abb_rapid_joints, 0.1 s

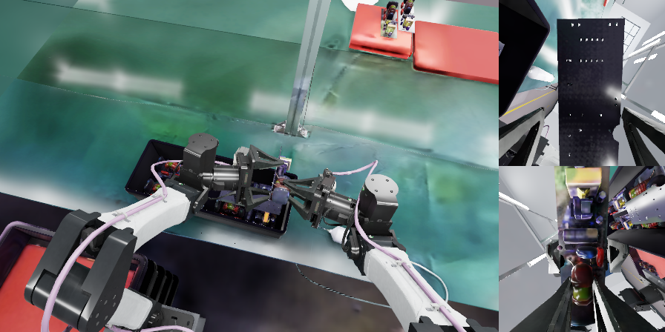R joints 10 88 39 31 -66 103, 323 -19 218, 23 96 -13, -50 0 -86, 22. L joints -11 93 43 26 60 -98, 348 15 197, 29 -94 -20, 51 -3 86, 87. Camera 53 4 814, 45 11 -89, 23 -97 0
T_ROB_R: MoveAbsJ [10.1,88.4,39.1,31.3,-65.7,102.7], vmax, fine, tool0;
T_ROB_R: g_MoveTo 21.5;
T_ROB_L: MoveAbsJ [-10.7,93.3,43.2,26.2,59.8,-97.6], vmax, fine, tool0;
T_ROB_L: g_MoveTo 87.3;

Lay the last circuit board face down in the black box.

T_ROB_R: g_MoveTo 0.0;
T_ROB_L: MoveAbsJ [-10.6,95.0,44.5,27.6,59.2,-97.7], vmax, fine, tool0;
T_ROB_L: g_MoveTo 88.4;
